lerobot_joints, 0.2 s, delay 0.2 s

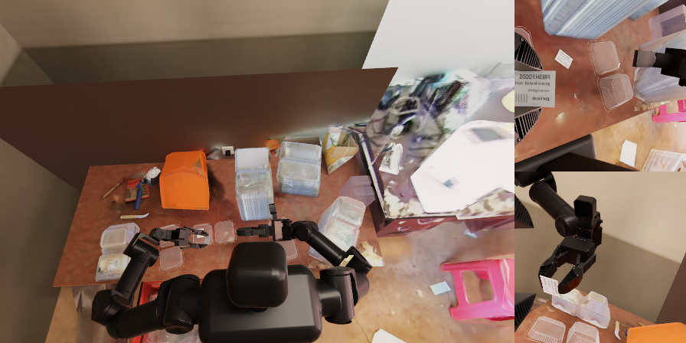R joints -18 -34 46 -99 -86 39 31, 311 88 303, 0 100 0, 39 0 -92, 65. L joints 17 62 -4 -100 14 -18 -67, 297 253 241, 0 -79 -62, -98 11 -14, 36. Camera -36 -8 1497, 49 -1 -87, -5 -100 -2
{"right_j1.pos": -17.8, "right_j2.pos": -33.8, "right_j3.pos": 45.9, "right_j4.pos": -99.4, "right_j5.pos": -85.8, "right_j6.pos": 39.4, "right_j7.pos": 30.9, "right_grip.pos": 69, "left_j1.pos": 16.8, "left_j2.pos": 61.7, "left_j3.pos": -4.1, "left_j4.pos": -99.8, "left_j5.pos": 14.4, "left_j6.pos": -18.4, "left_j7.pos": -67.3, "left_grip.pos": 39}

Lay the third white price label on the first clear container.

{"right_j1.pos": -17.8, "right_j2.pos": -33.2, "right_j3.pos": 46.8, "right_j4.pos": -100.5, "right_j5.pos": -81.3, "right_j6.pos": 36.2, "right_j7.pos": 32.2, "right_grip.pos": 70, "left_j1.pos": 11.5, "left_j2.pos": 54.6, "left_j3.pos": -7.7, "left_j4.pos": -97.0, "left_j5.pos": 17.4, "left_j6.pos": -26.5, "left_j7.pos": -69.7, "left_grip.pos": 32}
